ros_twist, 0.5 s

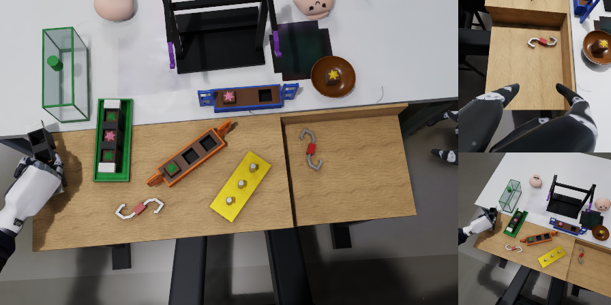R 423 -398 170, 7 60 -80, 99 3 11, 45, tips -3 90 170, -5 153 186, -15 93 120, -33 96 122, -55 97 120. L 455 400 92, 82 28 -50, 39 -91 12, 35, tips -1 107 159, -1 165 168, 8 104 106, 27 105 107, 46 109 109. Camera 223 20 1014, 23 -2 -97, -7 -100 0

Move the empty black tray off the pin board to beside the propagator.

right_twist: {linear: {x: 0.000, y: 0.000, z: 0.000}, angular: {x: 0.00, y: 0.00, z: 0.00}}
right_gripper: {position: 0.051}
right_thumb: {thumb_x: 0.000, thumb_y: 0.000, thumb_z: 0.000}
right_index: {index_x: 0.000, index_y: 0.000, index_z: 0.000}
right_middle: {middle_x: 0.000, middle_y: 0.000, middle_z: 0.000}
right_ring: {ring_x: 0.000, ring_y: 0.000, ring_z: 0.000}
right_little: {little_x: 0.000, little_y: 0.000, little_z: 0.000}
left_twist: {linear: {x: 0.033, y: 0.007, z: -0.055}, angular: {x: 0.02, y: 0.00, z: 0.05}}
left_gripper: {position: 0.000}
left_thumb: {thumb_x: 0.000, thumb_y: 0.000, thumb_z: 0.000}
left_index: {index_x: 0.000, index_y: 0.000, index_z: 0.000}
left_middle: {middle_x: 0.000, middle_y: 0.000, middle_z: 0.000}
left_ring: {ring_x: 0.000, ring_y: 0.000, ring_z: 0.000}
left_little: {little_x: 0.000, little_y: 0.000, little_z: 0.000}
